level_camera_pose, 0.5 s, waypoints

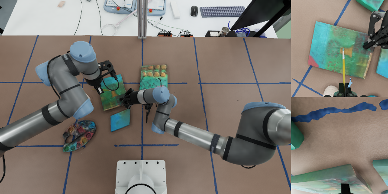R -129 795 269, -74 66 13, -17 0 -99, 0. L -243 694 291, -11 99 -5, 52 1 -85, 5. Camera 829, 2 94 34, 100 -2 0
R468699317426566513483500401000 L439674323489599495552501415005

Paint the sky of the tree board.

R468700317427567513483500401000 L449666353487599496530500405000
